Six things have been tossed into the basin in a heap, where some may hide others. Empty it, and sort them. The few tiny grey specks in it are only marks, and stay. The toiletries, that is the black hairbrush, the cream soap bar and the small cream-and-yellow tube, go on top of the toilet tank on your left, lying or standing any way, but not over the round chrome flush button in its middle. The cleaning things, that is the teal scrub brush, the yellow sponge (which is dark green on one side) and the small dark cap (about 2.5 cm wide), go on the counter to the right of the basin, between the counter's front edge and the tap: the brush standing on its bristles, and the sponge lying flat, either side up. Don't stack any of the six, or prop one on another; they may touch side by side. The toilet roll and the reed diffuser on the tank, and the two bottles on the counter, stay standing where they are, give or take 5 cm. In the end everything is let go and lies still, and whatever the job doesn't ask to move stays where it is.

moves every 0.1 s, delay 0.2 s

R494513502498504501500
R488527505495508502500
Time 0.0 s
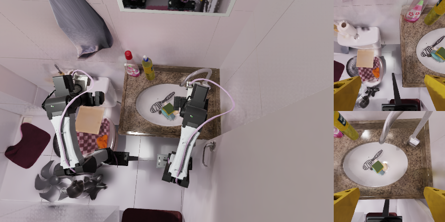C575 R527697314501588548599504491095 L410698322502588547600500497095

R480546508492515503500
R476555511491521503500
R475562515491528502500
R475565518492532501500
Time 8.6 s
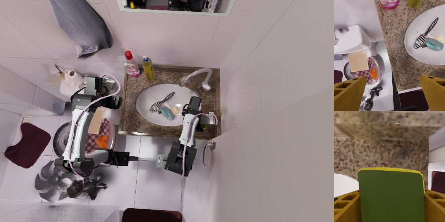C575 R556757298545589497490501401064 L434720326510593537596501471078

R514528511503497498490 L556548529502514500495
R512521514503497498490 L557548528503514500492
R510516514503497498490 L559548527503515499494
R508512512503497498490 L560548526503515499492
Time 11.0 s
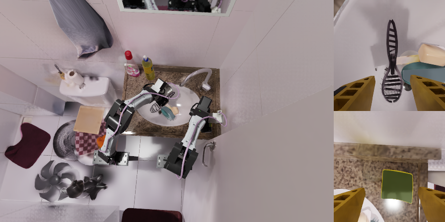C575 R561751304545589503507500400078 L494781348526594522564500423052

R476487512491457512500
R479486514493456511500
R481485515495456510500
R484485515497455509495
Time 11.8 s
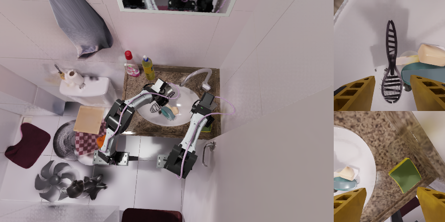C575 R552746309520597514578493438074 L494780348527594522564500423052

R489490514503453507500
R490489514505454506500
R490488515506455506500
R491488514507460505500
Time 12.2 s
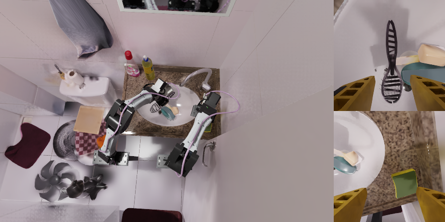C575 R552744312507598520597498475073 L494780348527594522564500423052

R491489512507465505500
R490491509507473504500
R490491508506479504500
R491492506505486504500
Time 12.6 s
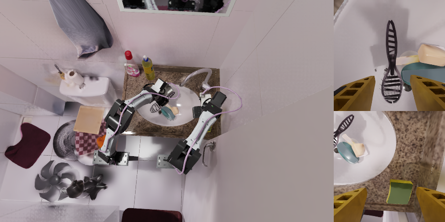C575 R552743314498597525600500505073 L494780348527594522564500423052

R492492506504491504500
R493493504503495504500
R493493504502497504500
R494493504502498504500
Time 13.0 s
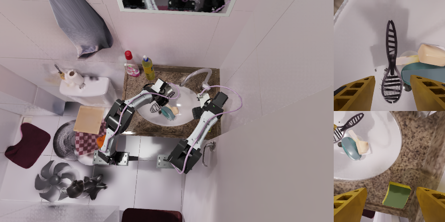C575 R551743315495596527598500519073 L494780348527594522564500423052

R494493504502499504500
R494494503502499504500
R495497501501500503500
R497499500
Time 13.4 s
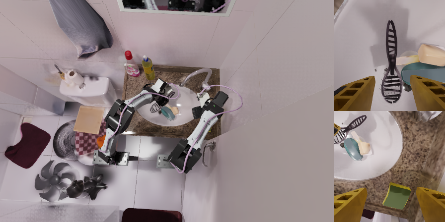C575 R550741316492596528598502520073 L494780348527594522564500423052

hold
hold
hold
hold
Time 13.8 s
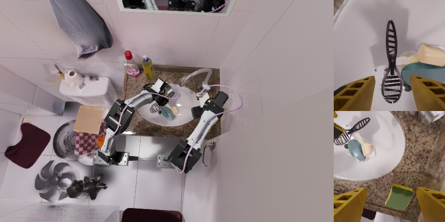C575 R549741316490595528598504521073 L494780348527594522564500423052

L504511503
L507523505
L510534508
L510542506
L509537504
L509528504
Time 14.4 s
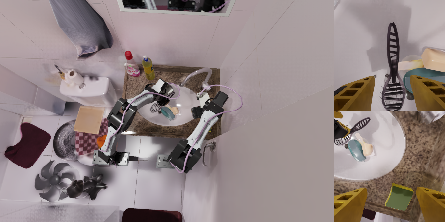C575 R549741316490595528598504521073 L496788350527594522564500423052

L509518504
L508513505
L506511503
L503511500
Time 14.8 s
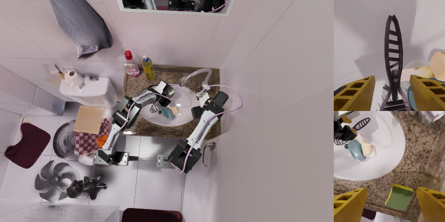C575 R549741316490595528598504521073 L498795352527594522563500423052

L501510498
L501509497
L501508497
L500507497
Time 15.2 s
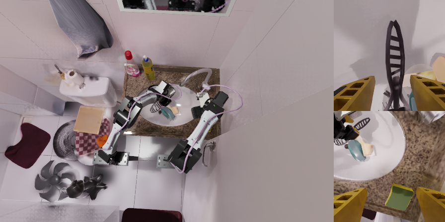C575 R549741316490595528598504521073 L499796353527593523563501423052

L500507496
L500507496
L500507496499499502460
L499505497499499502460
L499502499499499501467
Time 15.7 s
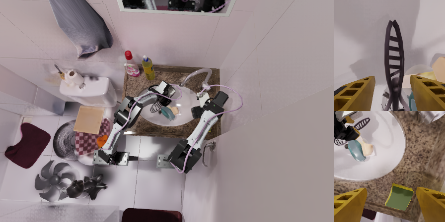C575 R549741316490595528598504521073 L499797352527594523564501423033

L497501501500499501476
L497501501499499500476
L498501500499499500476
L498489500
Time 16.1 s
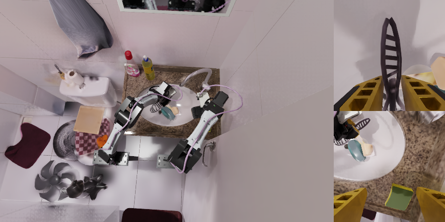C575 R549741316490595528598504521073 L500798352527594523563500423025

L499477499
L495456498499497500490
L493434499499496499490
L477416499497484497490
L462408499495473495490
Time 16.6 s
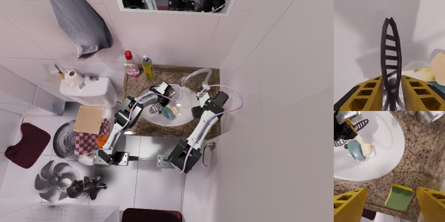C575 R550741316490595528598504520073 L498795349523596519565499424025

L449420498493467496490
L442441490490466497490
L450466485489472499490
L460480482489478500490
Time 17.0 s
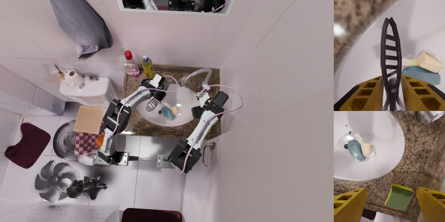C575 R550741316490595528598504520073 L487769352523594524584493446025

L476486485493486500490
L487486489496493500490
L493485492499497499490
L495485494
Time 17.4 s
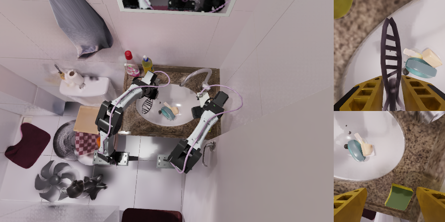C575 R550741316490595528598504520073 L479767349518597518592490462025

L496484496
L496484496
L497486498
L498491499
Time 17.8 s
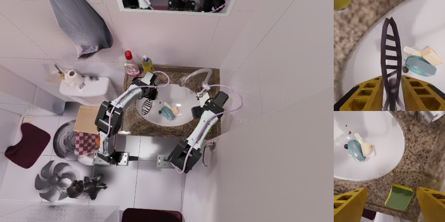C575 R550741316490595528598504520073 L478766348518597518593489464025

L498499499
L498504498
L499504498
L500503499
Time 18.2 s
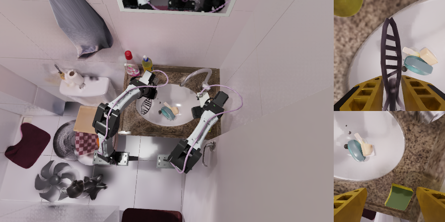C575 R550741316490595528598504520073 L477763348519596520593489464025

hold
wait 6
R488509499501496500494 L485499501498494500490
R476519499501492500494 L469497502496487500490
R457535497501487501493 L445494503494477499490
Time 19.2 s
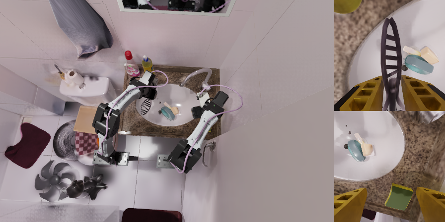C575 R550741316491595529598503520070 L476763347518596519593489464025

R442543497502482501500 L430488503493470498490
R435548503503479502493 L421483503493465498490
R434549511505478502495 L420482503493462498490
R436547524505478503494 L420488501492461498490
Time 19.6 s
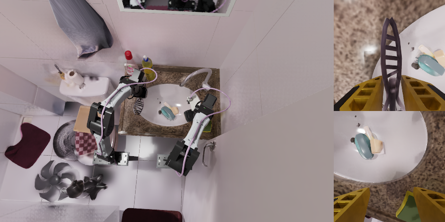C575 R533755313484596524593506536062 L455763349513598516599488492025

R438547532504479504500 L419493498491460499490
R449544534503484504495 L420498497491459499490
R459541531502488504500 L421500498492459500490
R474531522503494504500 L425505502494458501490
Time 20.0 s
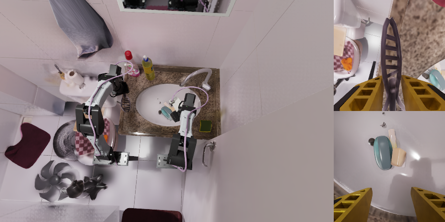C575 R516768318478595520582507557056 L431761351508599514595488529025

R483523517503497503500 L426511507496458503490
R490511512504499503500 L430521509496458504490
R492506507502499502500 L432527510496457504490
R493504502 L434531515498457505490
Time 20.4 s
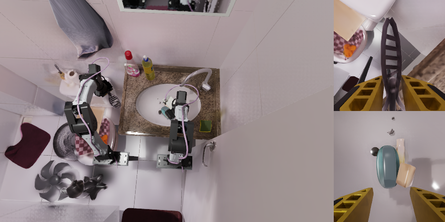C575 R509778324475595519578508563054 L406763351502599512573490567025

R493504498 L436532520501456507490
R493504498 L438535524502456508490
R493504498 L441538527503455509490
R494504497 L442541530504455509490
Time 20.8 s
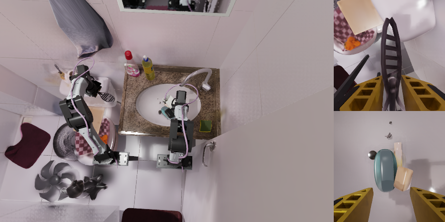C575 R509778326475595521578506563054 L386773355494600508539495592025

R496502498 L443544530505454510490
R498501498 L450547525504460509490
R499501498 L458550520504467508490
L472545510502478506490
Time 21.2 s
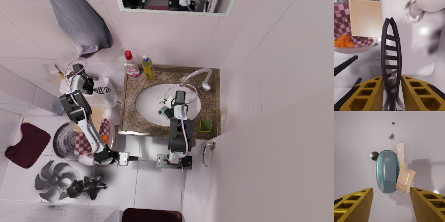C575 R507779326474594520577508563054 L367789367482598506493492599025

R500501498 L483539504500487504490
R500501498 L490528501500493503490
R500501498 L492521503500495503490
R500501498 L492515502500497503490
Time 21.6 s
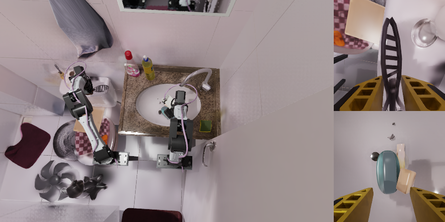C575 R507779326473594520577508563054 L362801369478598504478491597025

R500501498 L492513501500497503490
R500501498 L493510499499498502490
L494508498499498502490
L495508498498498502490
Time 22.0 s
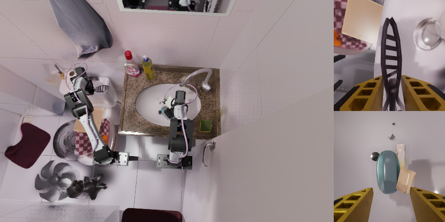C575 R507779326473594520577508563054 L361804370477597505476489597025

L496507498498498502490
L496507497498498502490
L497507497498498502490
L497507497498498501540
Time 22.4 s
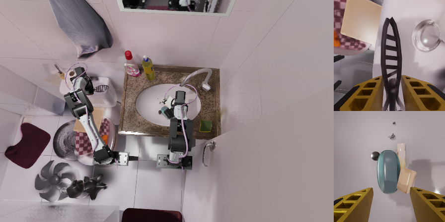C575 R507779326473594520577508563054 L360805370477597505476489596025

L498504498499499501540
L499501499499499500540
L499500498500500500512
L500500499500500500506
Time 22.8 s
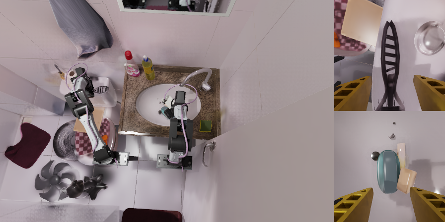C575 R507779326473594520577508563054 L360806370475597504474489596067

L500501498
L501501498
L501501498
L501501498
L501501498
hold
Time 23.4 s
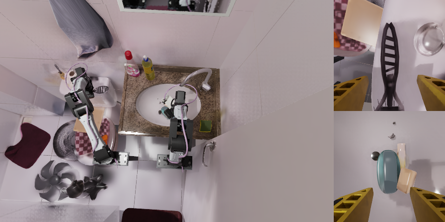C575 R507779326473594520577508563054 L360806370475597504474489596073

hold
L500498501
L500498501
L500498501
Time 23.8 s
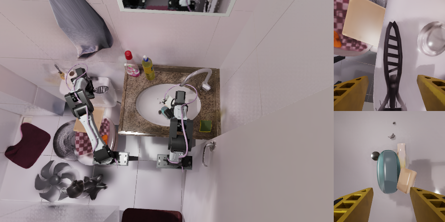C575 R507779326473594520577508563054 L360807369476597503474490596073

L500498501
L500498501
L500498501
L500498501
L500497501
L500497501
L500497501
L499497502
L499497502
L499497502
L499497502
L499497502
L499497502
L499497502
L499497502
L499497502
L499497502
L500497502
R494511504499504496500 L499491503
R489522508497508493500 L499486503502500500500
R488533511497509492500 L499477503504501500500
R493538514498509493500 L500471502505501500500
R500530518502508495500 L504463500506503499500
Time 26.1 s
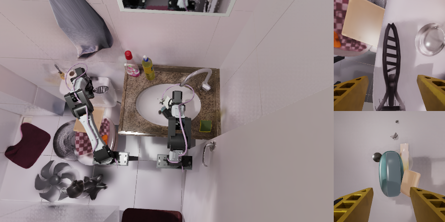C575 R504783325476596517578508562054 L359805370475597505474489596073

R501523521504506496500 L507458499507506498500
R501513522506505497500 L523460492503519497500
R500509521506503498500 L537464487499530496500
R501505519506503499500 L549472482496539496500
